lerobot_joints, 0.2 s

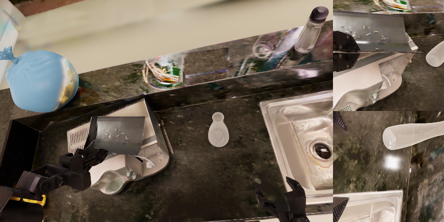R joints 59 -11 -4 -142 -6 22 2, 263 -237 121, 80 10 -59, 14 -99 3, 103. L joints 66 69 67 -126 5 -3 -53, 396 355 323, 50 -37 -78, -80 15 -58, 3. Camera 148 -28 1048, 45 16 -88, -8 -97 -22
{"right_j1.pos": 59.0, "right_j2.pos": -11.3, "right_j3.pos": -3.9, "right_j4.pos": -141.7, "right_j5.pos": -6.2, "right_j6.pos": 22.5, "right_j7.pos": 2.4, "right_grip.pos": 100, "left_j1.pos": 65.7, "left_j2.pos": 69.4, "left_j3.pos": 66.7, "left_j4.pos": -125.9, "left_j5.pos": 4.7, "left_j6.pos": -3.3, "left_j7.pos": -53.4, "left_grip.pos": 3}

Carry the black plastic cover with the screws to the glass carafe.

{"right_j1.pos": 59.0, "right_j2.pos": -11.3, "right_j3.pos": -3.9, "right_j4.pos": -141.7, "right_j5.pos": -6.2, "right_j6.pos": 22.5, "right_j7.pos": 2.4, "right_grip.pos": 100, "left_j1.pos": 65.8, "left_j2.pos": 70.2, "left_j3.pos": 66.4, "left_j4.pos": -127.9, "left_j5.pos": 4.7, "left_j6.pos": -1.3, "left_j7.pos": -52.9, "left_grip.pos": 0}
